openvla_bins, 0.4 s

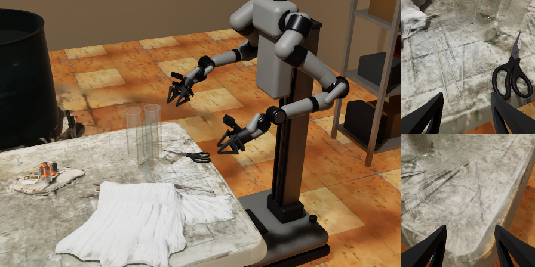R -126 -142 2279, -54 78 -32, -78 -31 55, 51. L 75 58 1940, -86 45 25, -1 -50 87, 51. Base. Camera 1120, 0 -87 -50

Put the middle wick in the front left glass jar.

128 128 128 128 128 128 143 128 128 128 128 128 128 142 143 121 130
